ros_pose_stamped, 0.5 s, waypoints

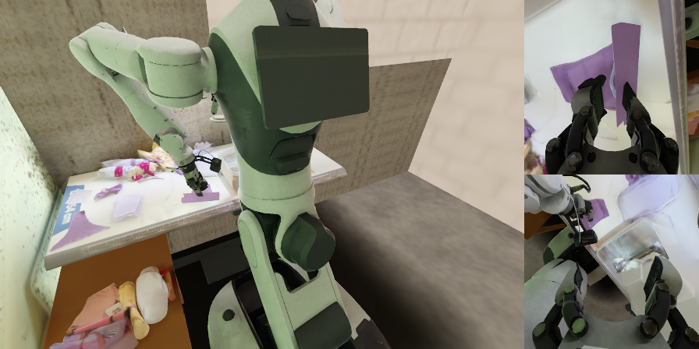R 305 51 327, 14 26 -96, 79 -60 -5, 90. L 239 181 27, -10 -22 -97, -92 40 0, 21. Camera -576 353 629, 73 -41 -55, -49 -87 0
right_pose: {position: {x: 0.3054, y: 0.0512, z: 0.3270}, orientation: {x: -0.888, y: -0.436, z: -0.121, w: 0.089}}
right_gripper: {position: 0.0896}
left_pose: {position: {x: 0.2388, y: 0.1814, z: 0.0269}, orientation: {x: 0.543, y: -0.831, z: 0.067, w: 0.102}}
left_gripper: {position: 0.0207}

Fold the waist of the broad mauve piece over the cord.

right_pose: {position: {x: 0.3056, y: 0.0511, z: 0.3268}, orientation: {x: -0.888, y: -0.435, z: -0.120, w: 0.088}}
right_gripper: {position: 0.0901}
left_pose: {position: {x: 0.2383, y: 0.1819, z: 0.0674}, orientation: {x: 0.540, y: -0.833, z: 0.066, w: 0.103}}
left_gripper: {position: 0.0217}
